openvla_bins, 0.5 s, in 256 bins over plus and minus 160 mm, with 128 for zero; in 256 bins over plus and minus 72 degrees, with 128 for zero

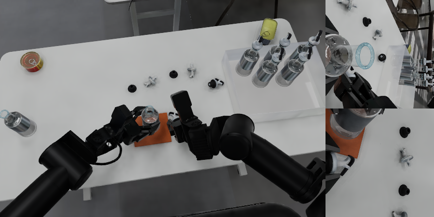R 48 43 872, -24 -19 95, 92 -37 16, 33. L -38 29 845, 72 -35 60, 61 74 -29, 58. Camera 879, 0 -37 -93

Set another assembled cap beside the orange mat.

67 204 100 128 113 89 0 128 128 128 128 128 128 42
